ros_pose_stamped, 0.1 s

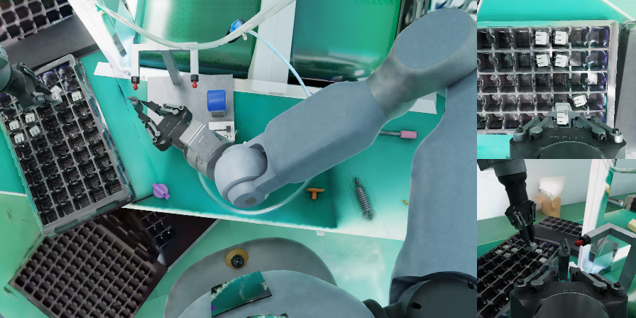R 485 73 171, 74 47 -48, 54 -84 1, 16. L 601 259 82, 1 -20 -98, 100 8 0, 17. Camera 154 -17 1129, 17 -6 -98, -33 -94 0
right_pose: {position: {x: 0.4845, y: 0.0728, z: 0.1709}, orientation: {x: -0.825, y: -0.245, z: -0.489, w: 0.141}}
right_gripper: {position: 0.0164}
left_pose: {position: {x: 0.6008, y: 0.2592, z: 0.0816}, orientation: {x: 0.676, y: 0.730, z: -0.071, w: 0.074}}
left_gripper: {position: 0.0171}

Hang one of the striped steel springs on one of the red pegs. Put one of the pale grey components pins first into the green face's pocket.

right_pose: {position: {x: 0.4893, y: 0.0713, z: 0.1688}, orientation: {x: -0.827, y: -0.244, z: -0.488, w: 0.137}}
right_gripper: {position: 0.0013}
left_pose: {position: {x: 0.6007, y: 0.2591, z: 0.0817}, orientation: {x: 0.677, y: 0.729, z: -0.070, w: 0.074}}
left_gripper: {position: 0.0079}
